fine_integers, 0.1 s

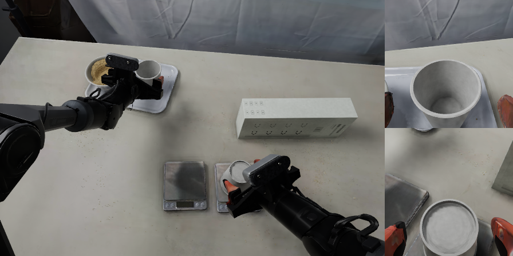R 269 -84 101, 63 48 -61, 60 -80 0, 84. L 530 200 93, 89 -15 -44, -18 -98 -3, 94. Camera 61 7 642, 50 6 -86, 12 -99 0
26917,-8414,10108,-24539,-8204,-12087,8374,52985,19987,9336,25878,-2610,16239,9409

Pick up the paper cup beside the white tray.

25948,-9174,12873,-24515,-7527,-12016,8382,55083,19596,8565,25861,-2602,16258,9428
